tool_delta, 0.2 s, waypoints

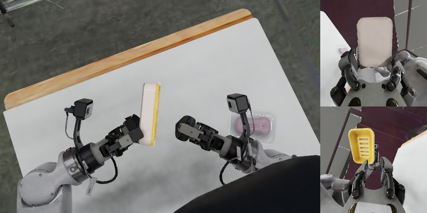R 47 866 188, -90 -24 35, -11 93 35, 32. L -36 817 174, 87 -21 46, -4 -94 -34, 95. Camera 1097, 0 97 26, 100 0 0

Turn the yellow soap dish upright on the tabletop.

R505501536506501503499 L501500500500501500460
